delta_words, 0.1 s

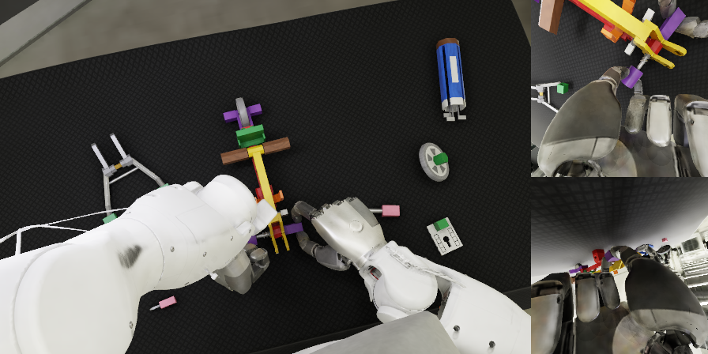R 58 898 147, -54 82 19, 15 31 -94, 12, tips -39 -87 192, -38 -106 193, -20 -77 100, 0 -78 94, 18 -84 82. L -34 898 125, 39 81 43, 3 46 -89, 20, tips -42 83 192, -42 113 194, -22 77 101, -3 78 96, 16 84 85. Camera 940, 0 97 26, 100 0 0

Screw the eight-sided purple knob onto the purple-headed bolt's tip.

R left 3 up 1 near 2 tipleft 1 close 12t500500500i500500500r500500500l500500500 L right 8 up 1 away 1 tipright 1 close 20t500500500i500500500r500500500
